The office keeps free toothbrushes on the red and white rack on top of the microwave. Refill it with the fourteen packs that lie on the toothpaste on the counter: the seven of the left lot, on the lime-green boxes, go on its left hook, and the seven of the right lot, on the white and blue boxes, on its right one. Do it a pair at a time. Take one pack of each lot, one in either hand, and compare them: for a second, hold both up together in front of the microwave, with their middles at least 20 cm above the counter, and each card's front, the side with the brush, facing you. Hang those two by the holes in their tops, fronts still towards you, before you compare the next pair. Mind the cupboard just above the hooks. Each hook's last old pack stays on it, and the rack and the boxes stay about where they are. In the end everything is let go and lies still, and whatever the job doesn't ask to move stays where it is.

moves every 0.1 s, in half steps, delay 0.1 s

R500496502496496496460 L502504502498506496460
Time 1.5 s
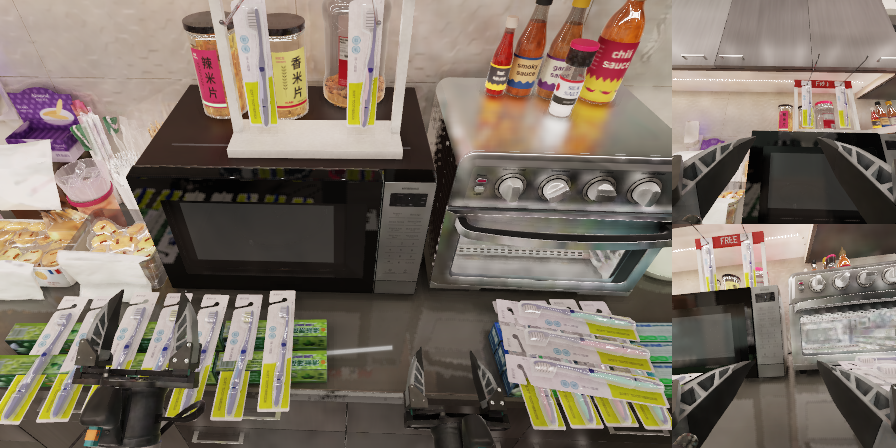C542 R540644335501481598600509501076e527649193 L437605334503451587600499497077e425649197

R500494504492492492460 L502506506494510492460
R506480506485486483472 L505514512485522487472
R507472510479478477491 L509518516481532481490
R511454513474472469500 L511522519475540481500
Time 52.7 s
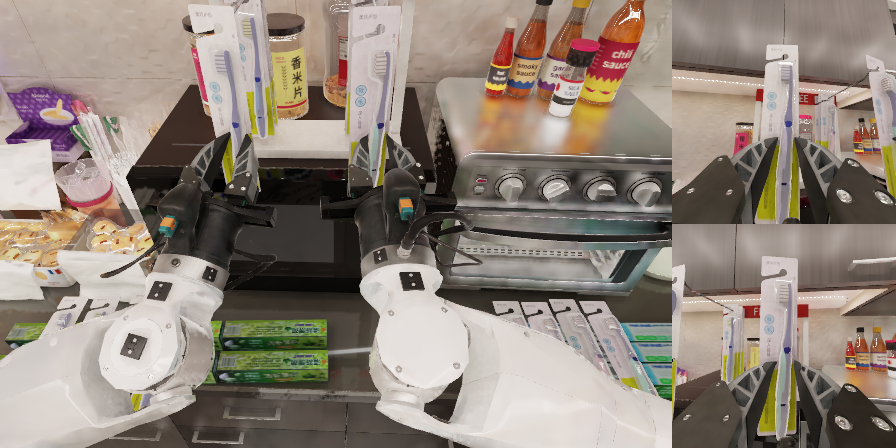C542 R509563361494473596600501507021e586601274 L466563363517460590598499481020e382608276

hold
hold
hold
R498498504498500500490 L500498504
R499500510 L501498510502498500490
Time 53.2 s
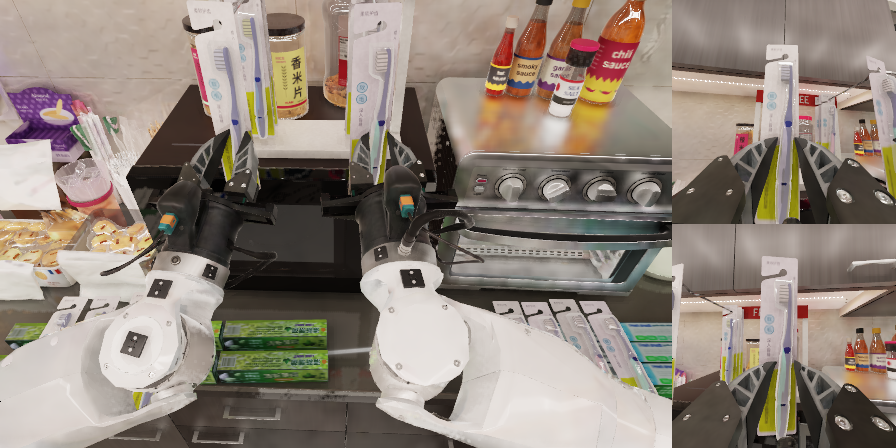C542 R509563362494474596600501507021e586601274 L467563364517459590598499481020e383609277

R499498514 L501498516
R499500518 L501500520
R499504520 L501504520
R501510522 L501510520
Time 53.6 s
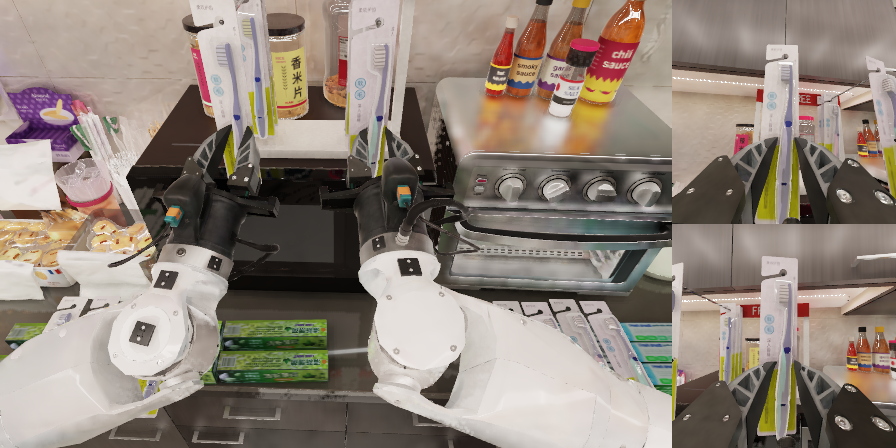C542 R509563365494474596600501507021e585601275 L466563367516459590598499482020e384609278

R501512526 L501510526
R500512530 L502508532
R501508556500504498490 L501504556498496500490
R500504582500508498490 L502500578500492500490
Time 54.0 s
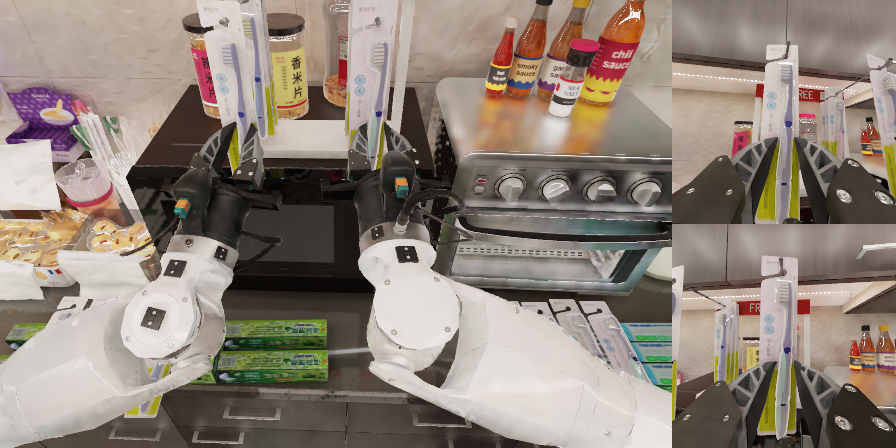C542 R509564371494474596600501507020e583601277 L467565373516459590598499483020e387610280

R503502596500512500490e446512541 L501500592500490500490
R503502600500512500490e438512541 L501502596500490500490
R504506574498510500490 L500500570500492500490e546512528
R507504548498508500490 L500502544e533514516
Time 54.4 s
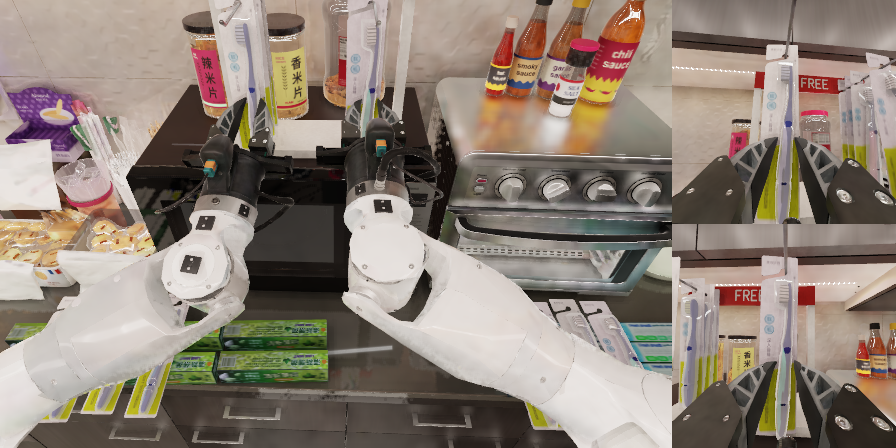C542 R509565391501474597600500499020e573603285 L467565392509459591599500489020e396611288

R501498520 L499500520
R500500506 L498500506
hold
hold
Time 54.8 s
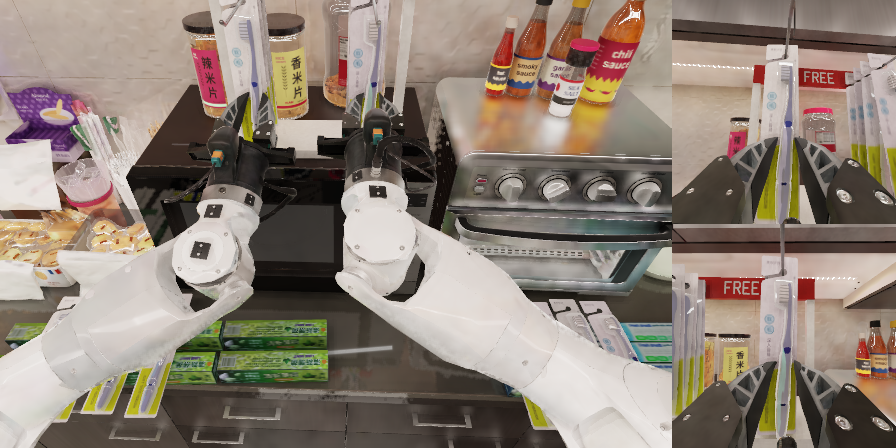C542 R509565393503474597600501497021e570602286 L467565395509459591599499490020e399612289

R500500498502500500514 L500500500500498500515
R500500498500500500514 L500500500500498500515
R500502500500500500511 L502500500500500500512
hold
hold
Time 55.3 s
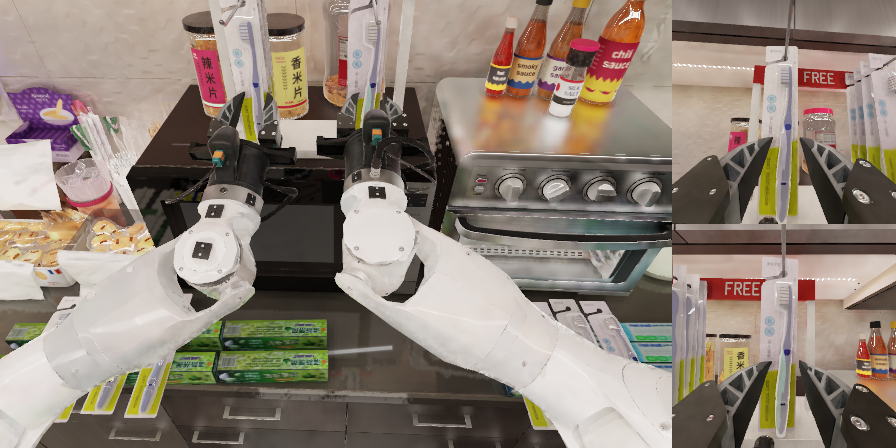C542 R509565393502474596600501498033e570602286 L467565395508459591600499490033e399612289

hold
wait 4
R500500492 L500498494
R499500484 L499498486
R500502466498494496500 L498502468496500500500
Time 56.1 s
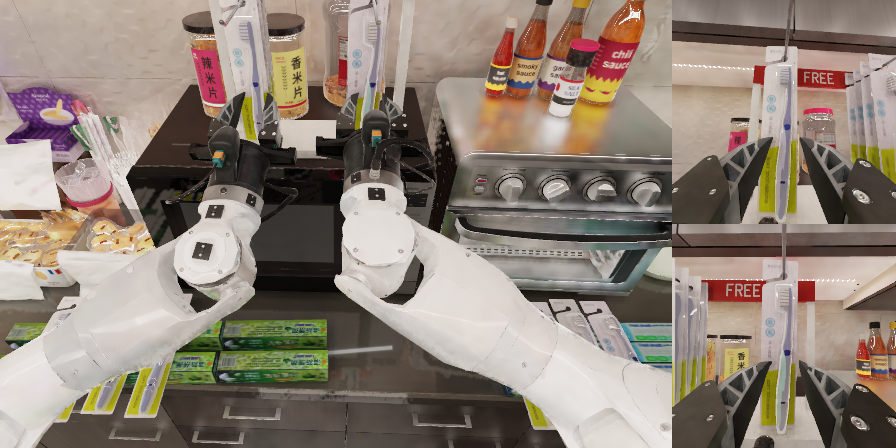C542 R509564392502473596600501498033e572602285 L467565394508459591600499490033e398612289

R501504450495490490500 L496506454494500500500
R520522433483482479500 L485526441478502499500
R534542424472474471500 L473554437460502500500
R560554425469486474500 L465562440458502500500
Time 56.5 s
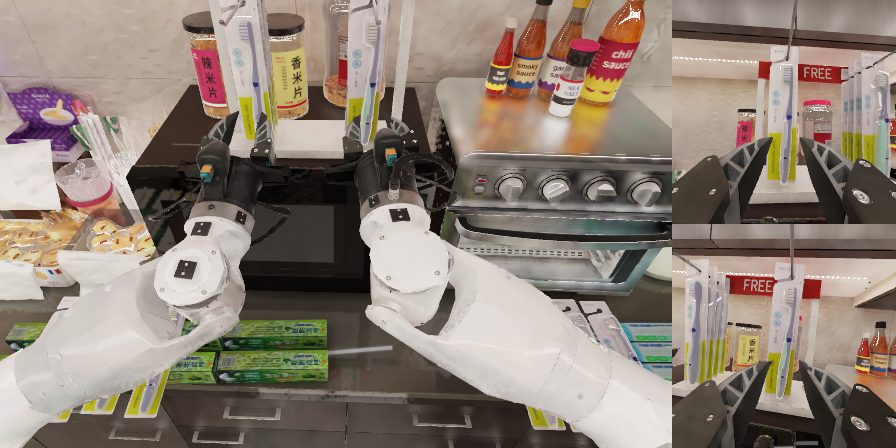C542 R511569382490484598599490509033e582601277 L465570385508472596600498491033e393612284

R566566430465494476500 L461570446460502502500
R569572436465500480500e554490419 L457576450462500502500e459506452
R579574442465506484500e544494424 L455578452462500502500e461506452
R575580444465508488500 L455578452462502502500
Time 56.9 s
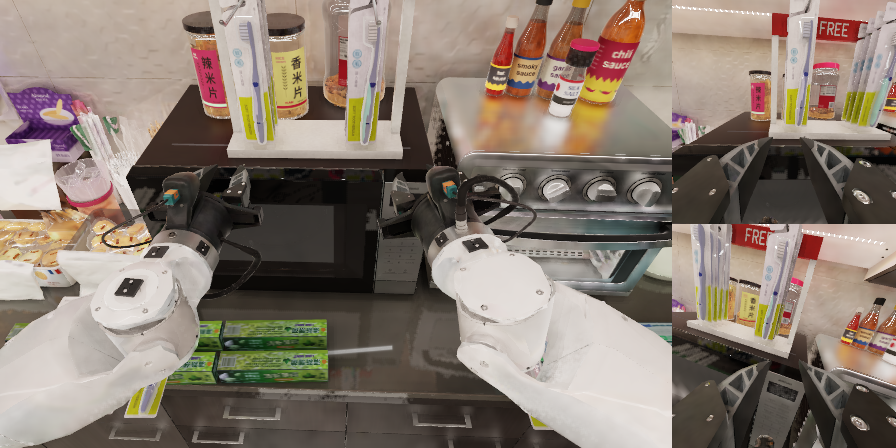C542 R526584368486512598596477516033e597597260 L457587374509503600600497491034e383612275

R581578448465510488500 L451576453462500502500
R579580450465512490500 L451578453462498504500
R582578452466516492500 L451578453462498504500
R582582452466516494500 L449578453462498504500
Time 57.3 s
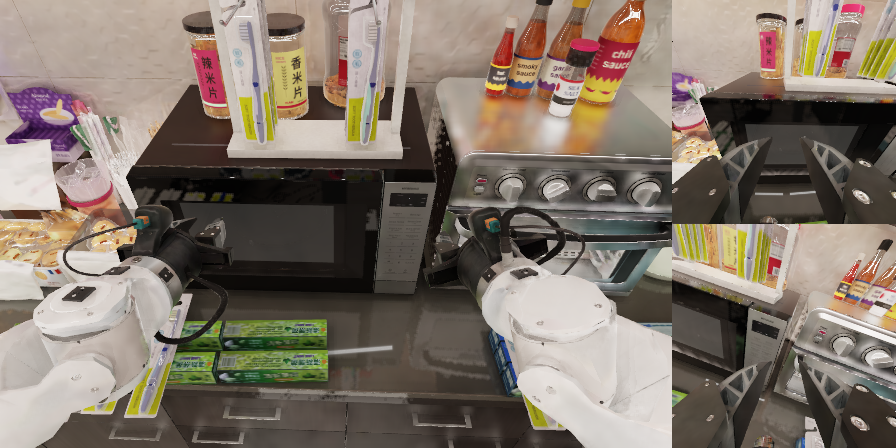C542 R542602357496539592595474515033e603593246 L447604365509532594600496492034e375608265

R582582454466516498500 L449578453464498504500
R582588452464518500500 L449580451462498504500
R582588454462518502500 L451580449460498504500
R582588456462518506500 L449578451462498504500
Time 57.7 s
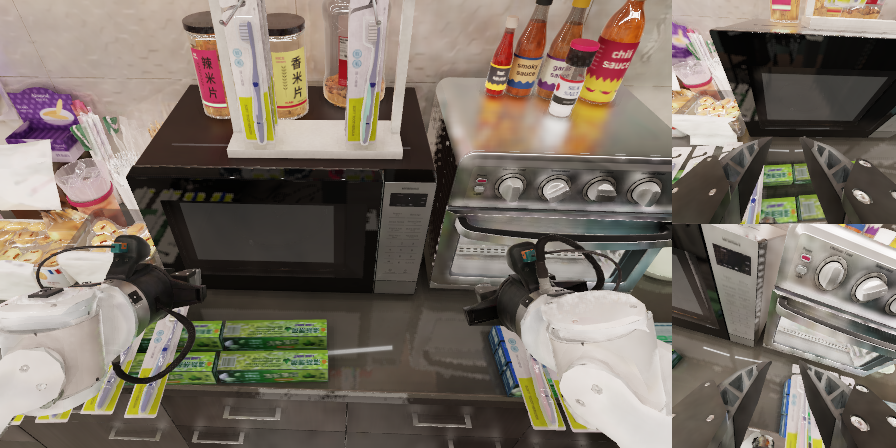C542 R561622346507564576597477510033e606590236 L436624353507561579600496494034e369601256

R582588456462520508500 L447582453460496506500
R574590456459520514500 L451582453460494506500e495496486
R568586460459518522500 L457580454460494504500
R551564475469514524500 L466564466466494504500
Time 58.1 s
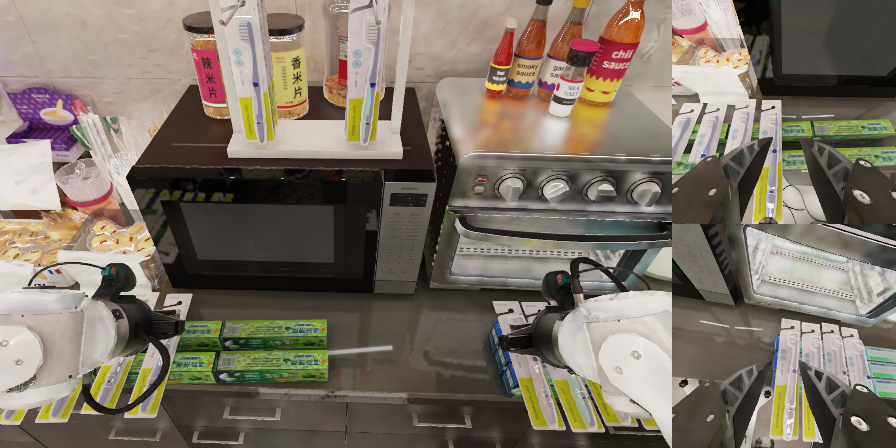C542 R573639338508582557599487504033e606589232 L427639344503579561600499497034e367598252

R533546484477510523500 L475552477472494504500
R514524493489504517500 L489536487480496501500
R506512498495502510500 L496520496488496501500
R502504498 L500508500
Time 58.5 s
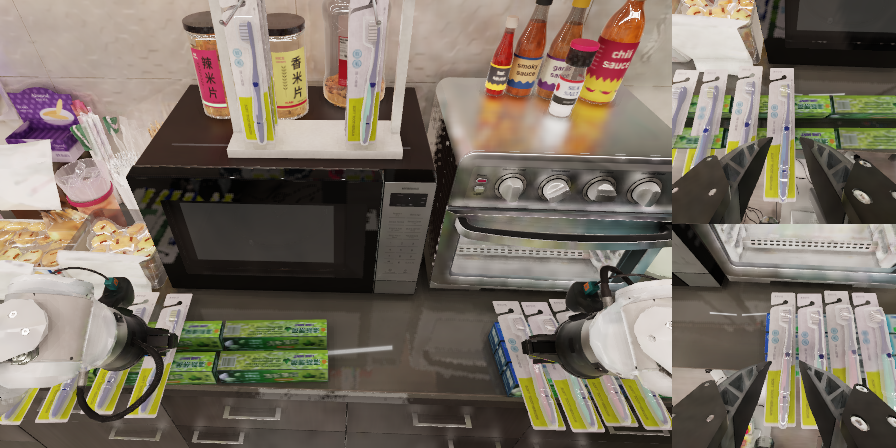C542 R579647335499589545600501499033e606589232 L423649340499589546600501501034e368600254

Le498492502
Le498490500
hold
hold
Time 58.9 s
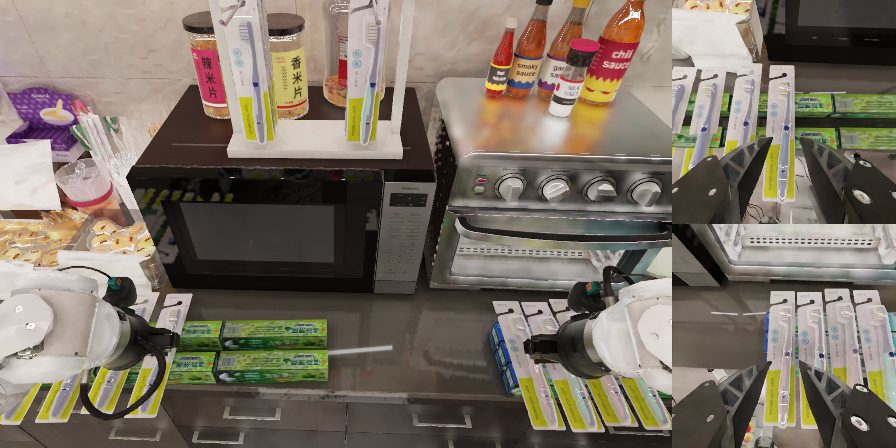C542 R579647335498590544600502499033e606589232 L423649340499589545600501502034e368600255

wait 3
R502514498500500498500 L498514500
R502528498 L498526500
R502542496500500496500 L498540498
R504546496 L500544500498498500500
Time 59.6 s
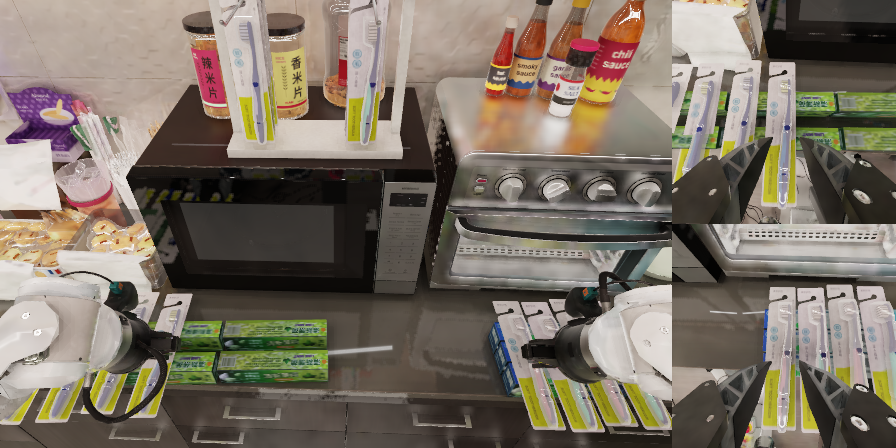C542 R580651335499590544600502499033e606589232 L423653340499589545600501502034e368601254

R500540496 L500538498
R500530498 L502528498
R500518500 L500518498
R498510500 L502512498
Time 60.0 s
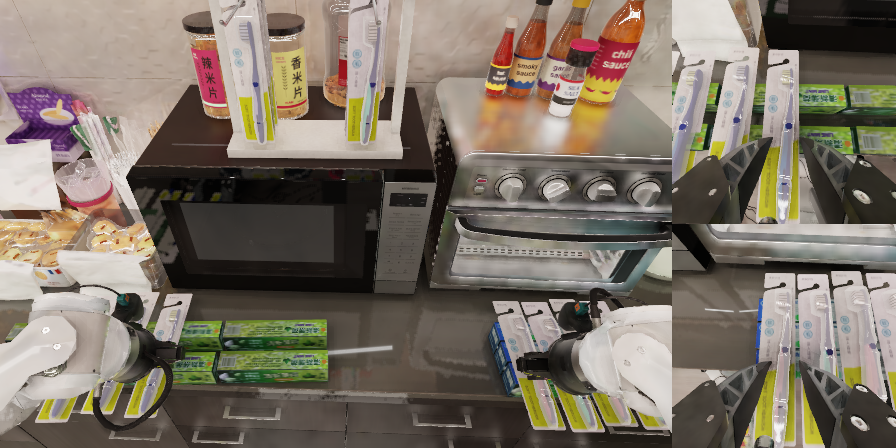C542 R580658335500590544600501499033e606590231 L423659340498590544600501503034e368602254

R500504502500500500467 L502506500500500500467
R500502502500500500467 L502504500500500500467e498492502
R500502502500500500480 L502502500498500500480e498490502
R498502500500500500480 L500502498498500500481
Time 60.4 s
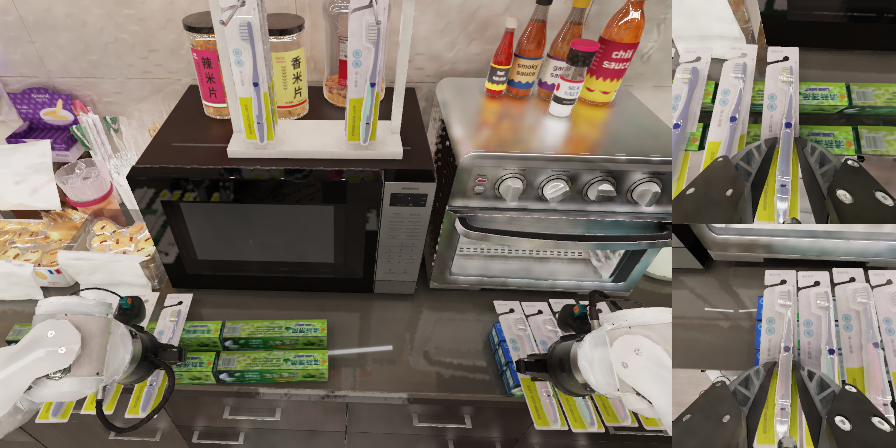C542 R580658335500590544600501499020e606590232 L423660340498590544600501503020e368602254

R498502500500500500481 L498502498500500500481
L500500498
L500500500
hold
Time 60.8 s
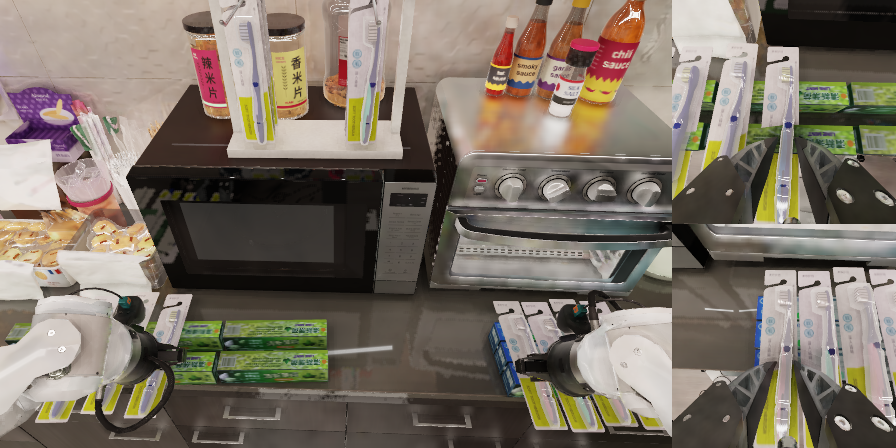C542 R580659335500590544600501499020e606590232 L423661340498590544600501503020e368601254

hold
R500492500 L500494500
R500484500 L500486500
R498466500504494498490 L500468500504506500490
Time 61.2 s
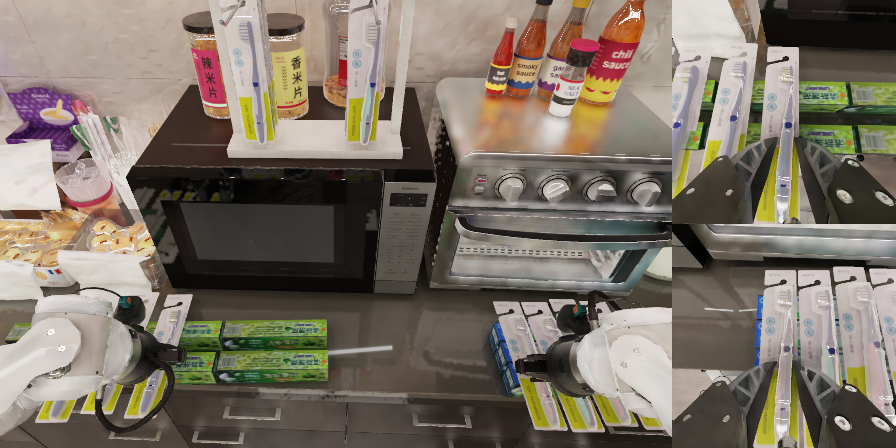C542 R580658334500590544600501499020e606590231 L423660339498590544600501503020e368600254

R498452502510488495490 L502454502506510498490
R482446493522472491490 L506446504518518493490
R461446482531458488490 L512444503528526491490
R432452472536458494490 L516446501534526492490
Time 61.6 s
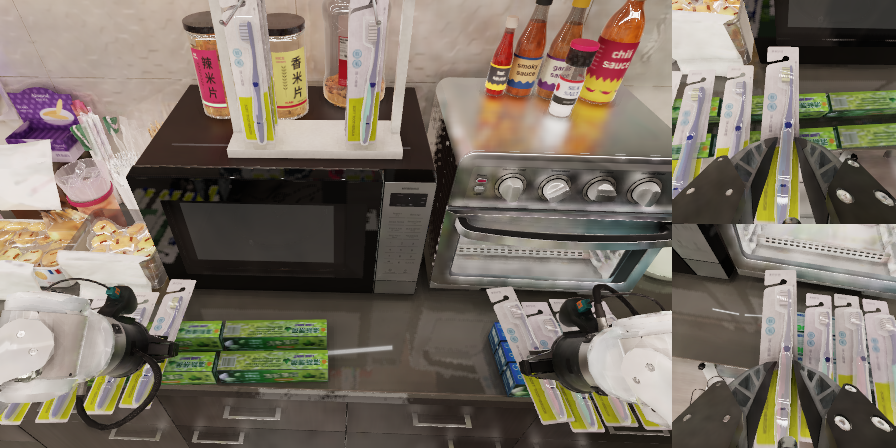C542 R576649334496584554599495514020e606586225 L425651340507585552600497492020e365594248

R416458468538464500490 L524448503537522488490
R407460475538472506490 L532450504541518488490
R405462481537478512490 L534452508543516488490
R404460497539484518490 L545456510543512486490
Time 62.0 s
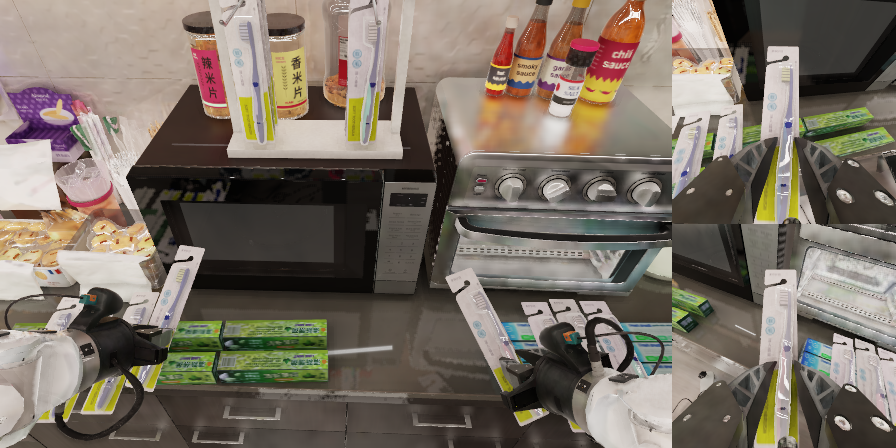C542 R559639331480564574593489535020e605578213 L430638343523564573597493475020e363581236

R408460507539488520490 L543460514543508486490
R411460521539494522490 L551462515543506486490
R414458533541498526490 L551460519545502486490
R418458540541504526490 L557462521545498486490
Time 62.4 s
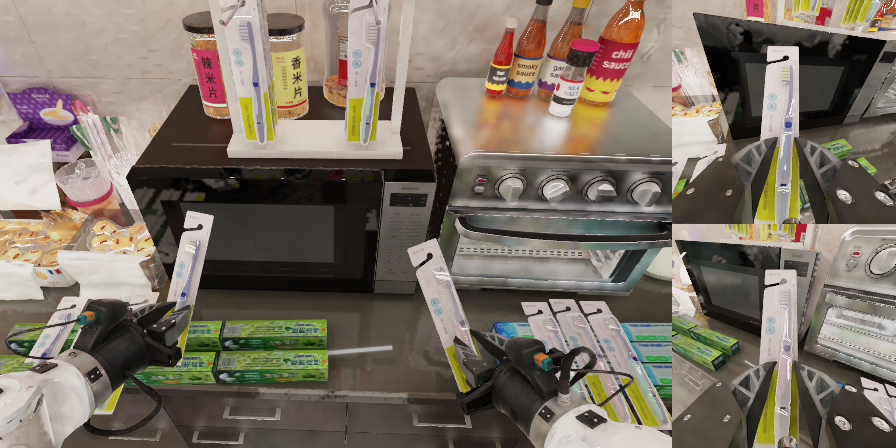C542 R540628334467534588592492537020e605581216 L439628347532533589595493468020e364581236

R424460548539510526490 L557464523543494488490
R429460554537514524490 L558464527542492490490
R433464556537516522490 L558466529540490490490
R437464555537522518490 L560466527538484492490
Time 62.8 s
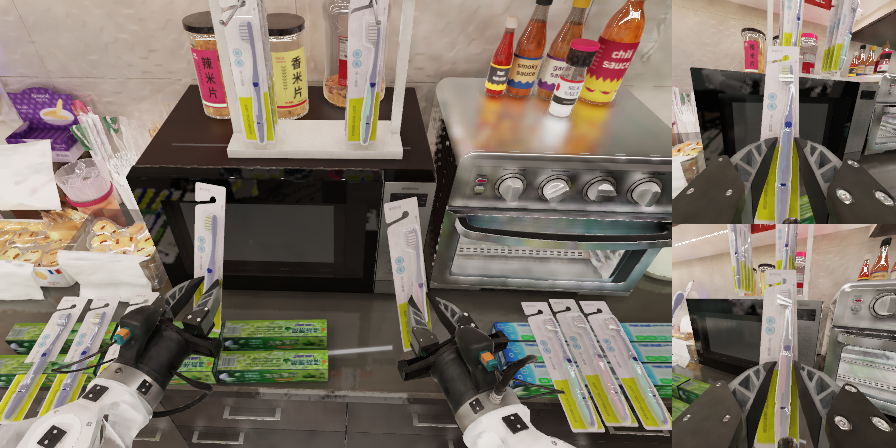C542 R525618345472499596596498528020e604597236 L451618352529499596596496471020e367600248

R441470553535526512490e426626604 L562466527536480496490
R446474545528524506490e420608580 L557472521528480498490e577610554
R462480538520524503490 L547476519520482499490e576588542
R477484527512518499490 L529484514512486499490
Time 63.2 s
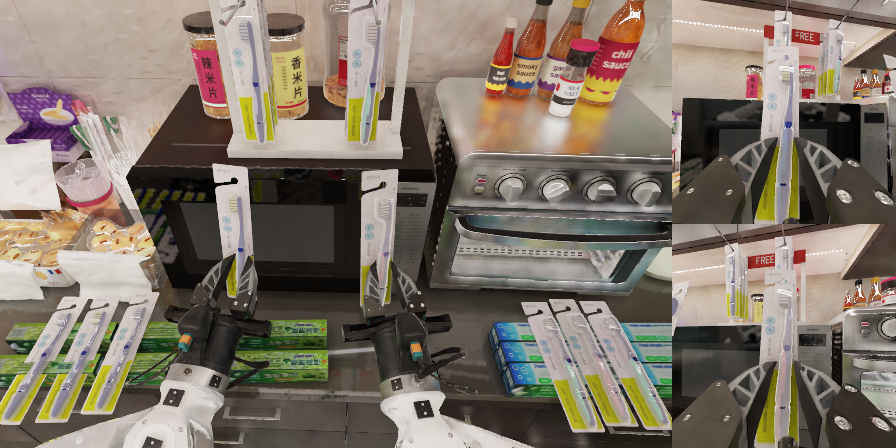C542 R513612354490475596599501511020e591618256 L462612357515476596599500484020e379623260

R485488517508510500490 L519488509508490500490
R497494510504506498490 L508494504
R498498504
hold
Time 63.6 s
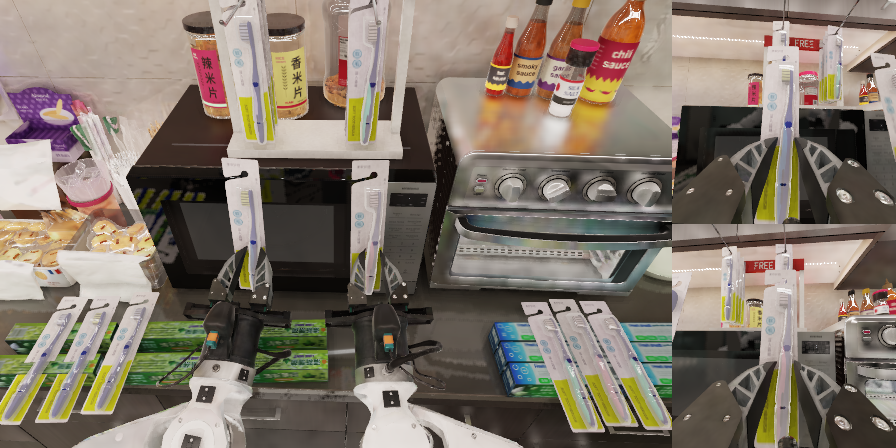C542 R510610357496471596600501504020e585623262 L466610358510471595599500490020e386630264

hold
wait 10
R498482500504496500490 L496484500502502498490
R494466500508494500490 L490466503506504494490
R494426500514492499490 L488424501515508489490
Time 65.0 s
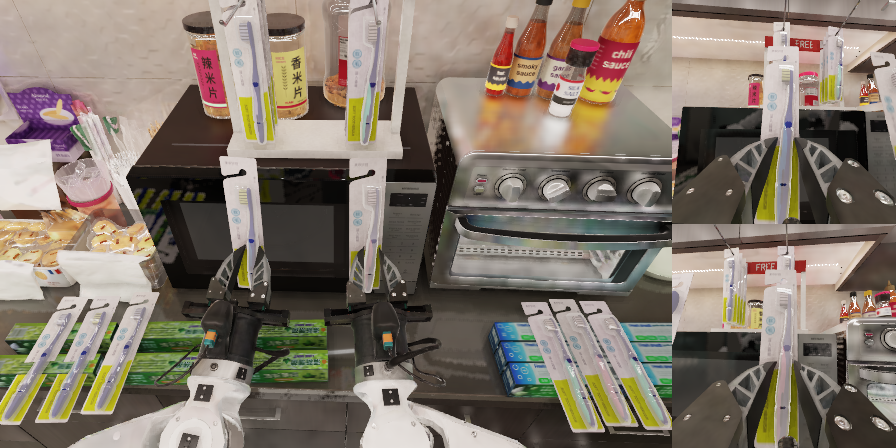C542 R510608357495469595600500505020e585622263 L465608359510470595599499489020e386629264

R490396501520488497490 L488396501521512487490
R498376502522488499490 L500378500520514493490
R504376502518490499490e514478499 L512376499516514499490
R506380508512494501490e506484506 L516380503510508501490e507490524
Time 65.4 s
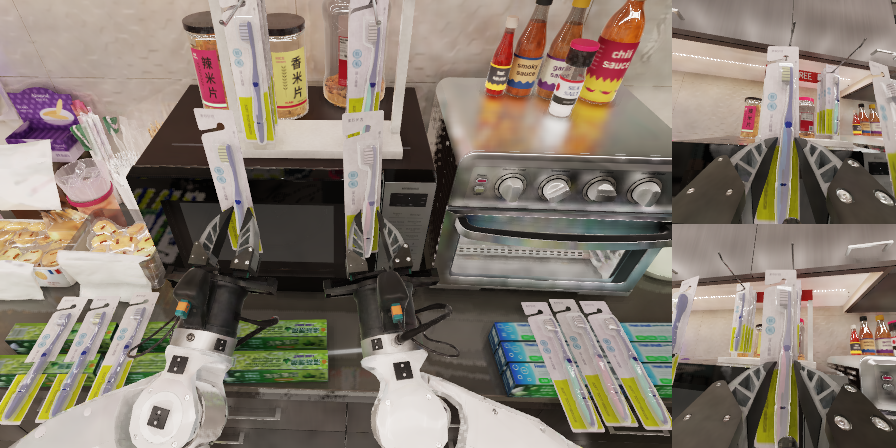C542 R508584358486456589599496514020e587617265 L465584359517456588598495479020e383623266

R509392514504498504490 L515394511502502504490e520498533
R505412514498500504490 L511412511500498502490
R499426510496498506490 L505428512498496502490
R498452506496498506490 L503456510496496500490
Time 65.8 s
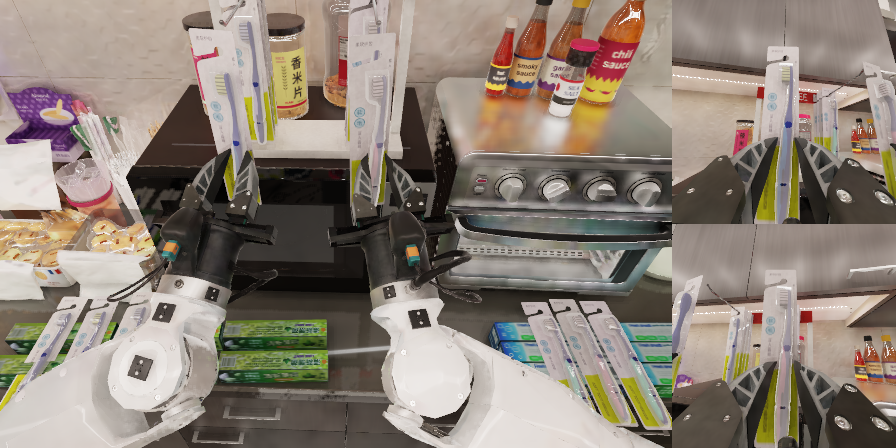C542 R509569361486457589599498514020e587613267 L466568362517457589598499480020e385621272

R498468502 L498470504
R498486502 L502490502
R500494500 L500494502
hold
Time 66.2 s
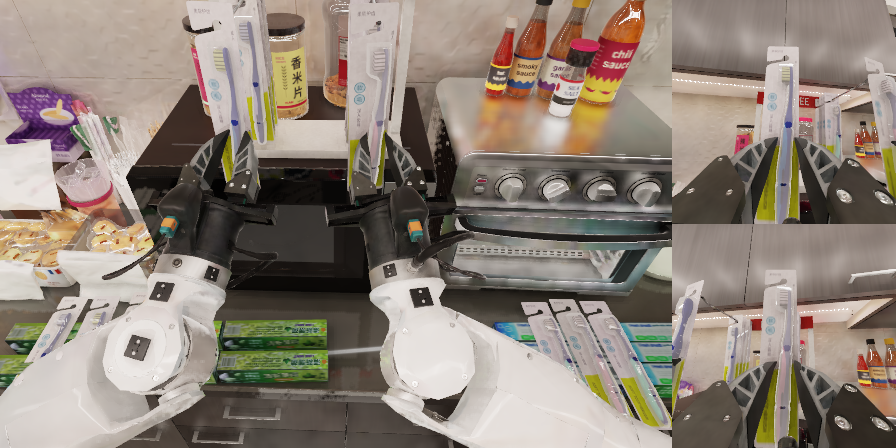C542 R509563362487457589599500515020e586611269 L466563363516458589598499482020e387620275

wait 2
R500500506 L502500506500498500490
R501500512 L503500510
R501500518 L501502516
R501500520 L501502518
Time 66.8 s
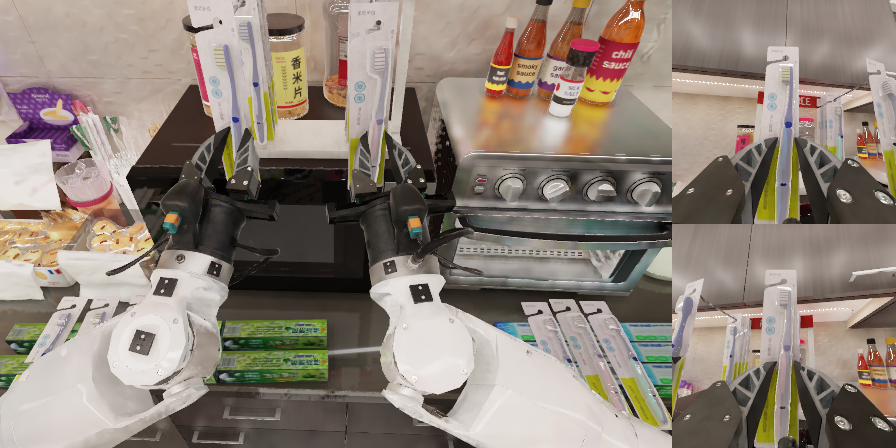C542 R509563363487457589599500515020e586611270 L466562365515458589598498483020e388620276

R501504522 L501506520
R501510522 L503510520
R499510526 L501510526
R500508530 L502508530
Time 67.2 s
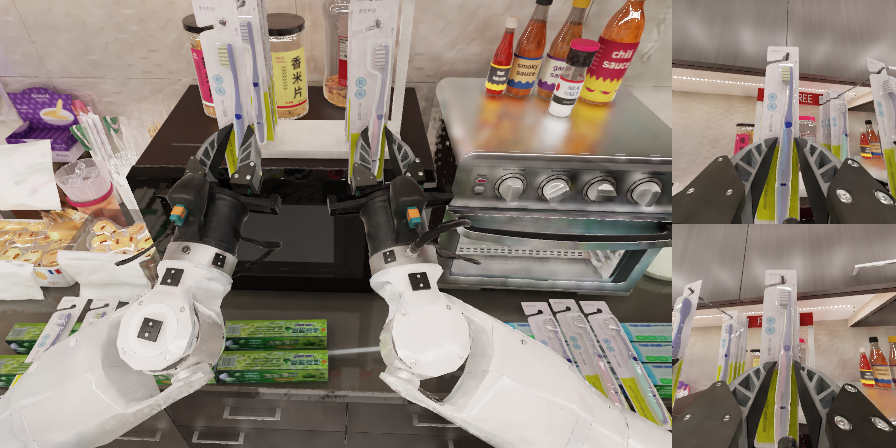C542 R509564368487457589599501515020e584612271 L467564369515458589599498483020e390620277

R499504548500504500490 L501504548500494500490
R499502564500508500490 L503504564498490500490
R500502574500510500490 L504504574498490500490
R502500580500510500490e448510537 L502504578500490500490
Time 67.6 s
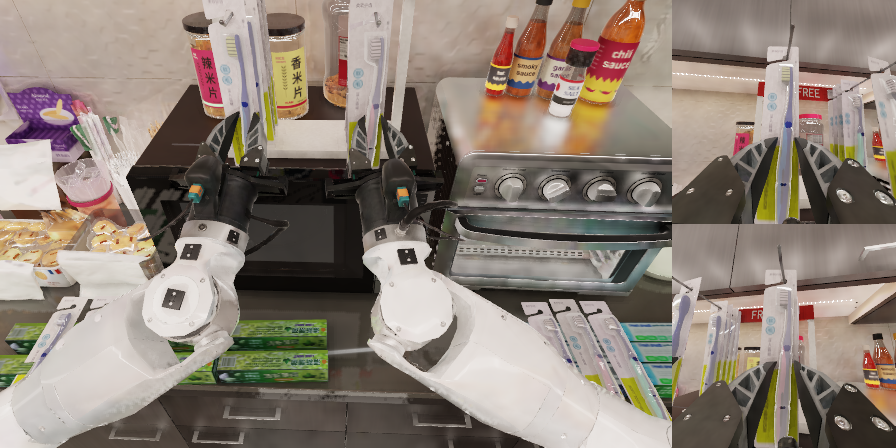C542 R509565379490457590599501511020e579612276 L467564380511458590599498487020e395621282

R501502560500508500490e459510526 L501504558500492500490e539506524
R506502538498506502490 L502504536e529508512
R503502518 L501502516
R498498504 L498502504
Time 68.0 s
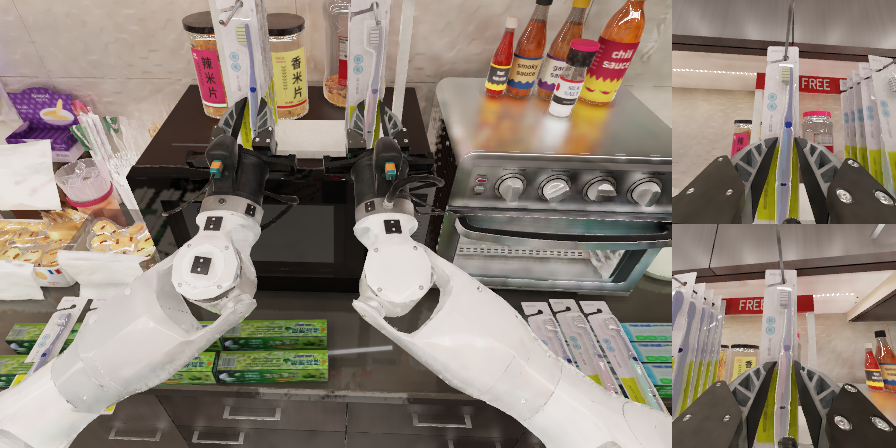C542 R509565389494458591600501506020e573613281 L467564390507458591600498492020e402621286

hold
hold
R500500500500500500515 L502500500500500500515
R500500498500500500515 L502500498500500500515
R500500498500500500511 L500500498500500500512
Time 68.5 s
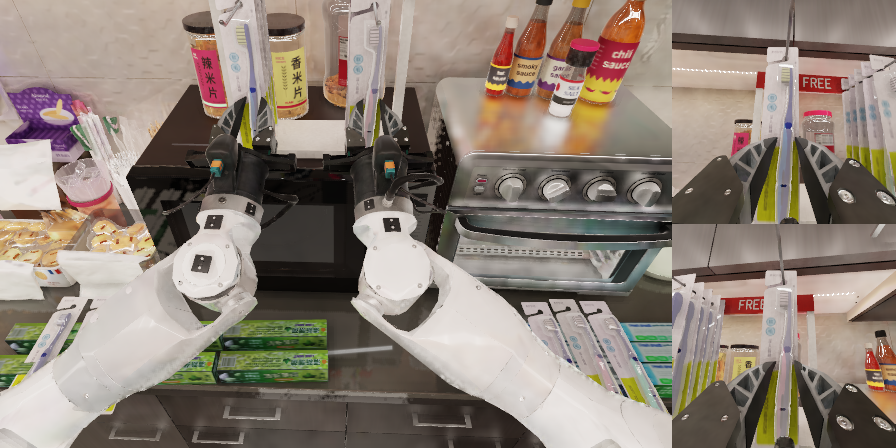C542 R509565389495458591600501506027e572613281 L467564390507458591600498492027e402621286

hold
hold
hold
hold
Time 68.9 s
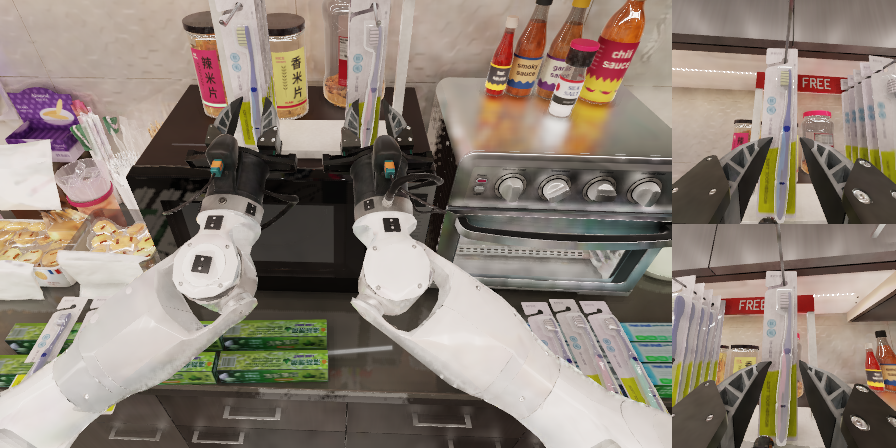C542 R509565389495458591600501506033e572613281 L467564390507458591600498492034e402621286

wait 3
R500500494 L500500494
R499500486 L499500488
R500502466494498506500 L500500472500502502500
R501506452489498513500 L500502458498504504500
R519522437473496525500 L487520453487516517500
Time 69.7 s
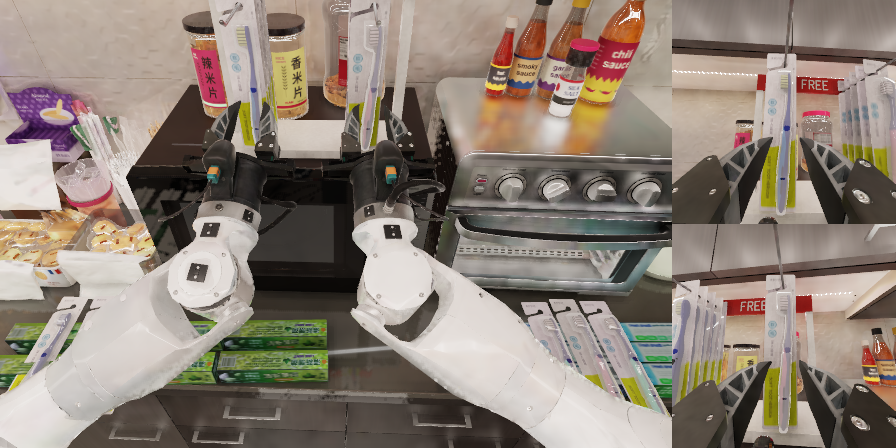C542 R509566385496461592600504507033e574614279 L467565386508459591600500491034e399621284

R536542430458492536500 L475534451477526527500
R558554427458490530500 L451548455471518528500
R572564430461490522500e566520416 L446562459467510524500
R587574439465492514500e575508398 L444570465465504520500
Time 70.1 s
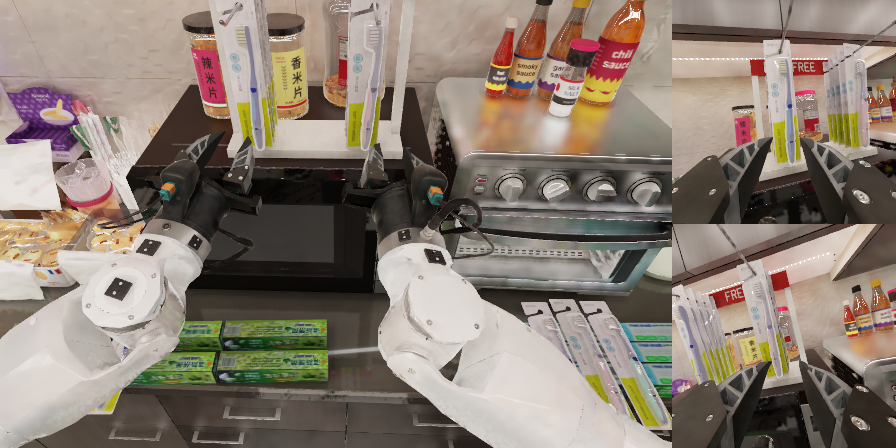C542 R518577371496489599596527507033e583616269 L460575377526479594596513477034e382615271

R589576445468490510500 L442570467465498518500
R593578451470492504500 L440572467465496516500e461468444
R596576453472492502500 L440572467465492514500e467468448
R594576457474492497500 L440570465462490510500
